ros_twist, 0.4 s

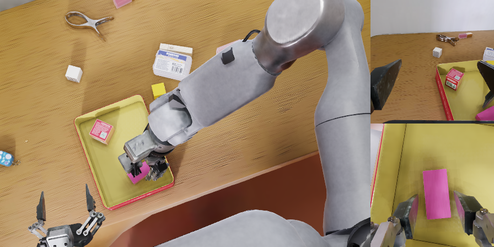R 311 53 27, -10 33 -94, 96 27 -1, 46. L 295 208 223, 95 -17 -26, -17 -99 1, 88. Camera 98 20 1299, 22 -8 -97, -34 -94 0

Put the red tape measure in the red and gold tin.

right_twist: {linear: {x: 0.052, y: -0.101, z: 0.130}, angular: {x: -0.01, y: 0.00, z: -0.13}}
right_gripper: {position: 0.045}
left_twist: {linear: {x: 0.000, y: 0.000, z: 0.000}, angular: {x: 0.00, y: 0.00, z: 0.00}}
left_gripper: {position: 0.088}
